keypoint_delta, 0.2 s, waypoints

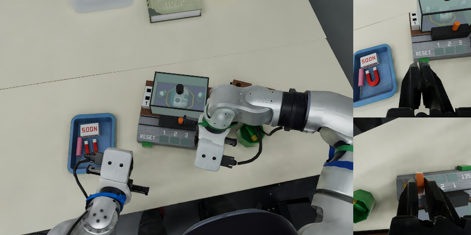R 56 588 150, -16 97 -17, -97 -12 20, 8. L -104 566 123, 12 58 81, 98 8 -20, 0. Camera 686, 0 94 35, 100 0 0

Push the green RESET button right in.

R474479506426486507445477507 L488473486465495508465495501
